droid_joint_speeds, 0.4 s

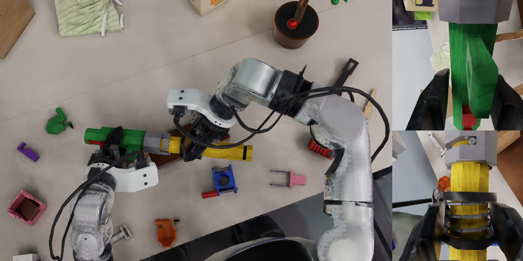R joints -94 -39 75 23 88 71 46, 263 6 157, -25 61 -75, 74 -38 -55, 42. L joints -16 33 5 -29 43 -2 -70, 326 123 151, 75 -40 -53, -50 17 -85, 30. Camera 66 65 940, 28 -10 -96, -33 -94 0

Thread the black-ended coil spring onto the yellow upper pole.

[-0.05, 0.15, 0.02, 0.17, -0.02, 0.00, 0.03, 0.54, 0.00, 0.00, 0.00, 0.00, 0.00, 0.00, 0.00, 1.00]
